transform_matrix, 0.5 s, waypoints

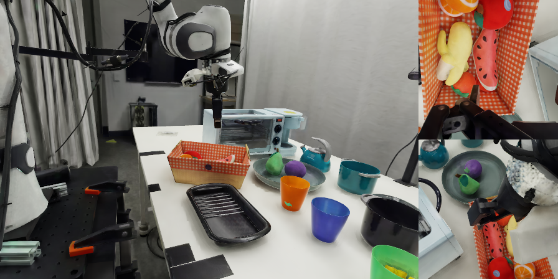R 528 206 197, 17 18 -97, 39 89 24, 88. Camera 212 -474 347, 37 89 -27, 93 -37 5
matrix: -0.905 0.390 0.170 0.528 0.418 0.890 0.182 0.206 -0.080 0.235 -0.969 0.197; gripper: 0.088

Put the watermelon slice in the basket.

matrix: -0.897 0.405 0.175 0.525 0.432 0.887 0.162 0.203 -0.089 0.221 -0.971 0.197
